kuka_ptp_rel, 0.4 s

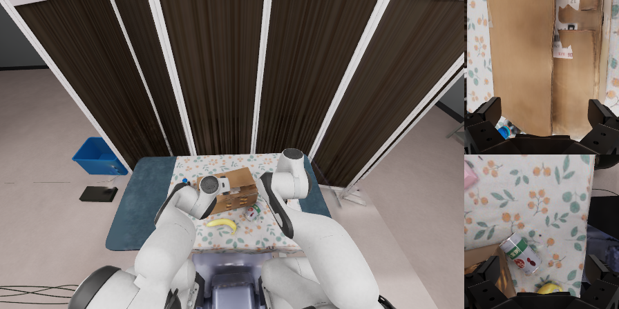R joints 1 -41 0 -154 0 112 45, 323 -245 313, -1 0 -100, -100 -2 1, 85. L joints 6 -31 -34 -162 1 157 6, 411 93 254, 45 9 -89, -87 -17 -46, 85. Camera -105 -25 1141, 66 0 -76, -2 -100 -2

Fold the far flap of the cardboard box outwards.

L: PTP_REL {A1 4.64, A2 1.57, A3 -5.01, A4 0.01, A5 2.98, A6 3.90, A7 -4.38}
